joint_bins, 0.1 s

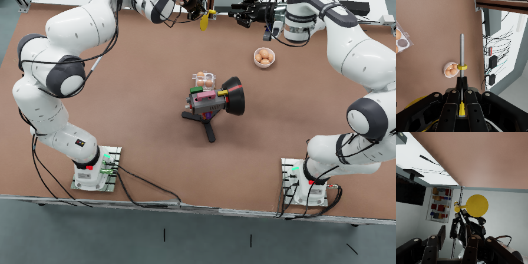R joints -11 -7 40 -121 98 138 63, 538 -87 481, 31 90 -29, -95 29 -12, 38. L joints -20 11 -19 -99 -1 146 -109, 586 38 432, 43 -42 -80, 81 -21 55, 5. Camera -302 10 1276, 36 1 -93, 6 -100 1

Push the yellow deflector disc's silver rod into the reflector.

128 130 129 129 127 131 126 109 127 127 128 128 129 129 126 0
